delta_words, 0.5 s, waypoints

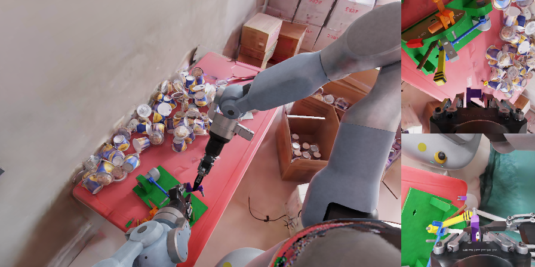R -16 674 295, -40 69 -60, -17 -70 -70, 14. L -43 669 285, 15 70 70, -33 -63 70, 35. Camera 906, 0 80 60, 100 0 0

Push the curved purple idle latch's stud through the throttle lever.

R right 0 close 14 L right 1 down 9 away 9 tipaway 0 close 4
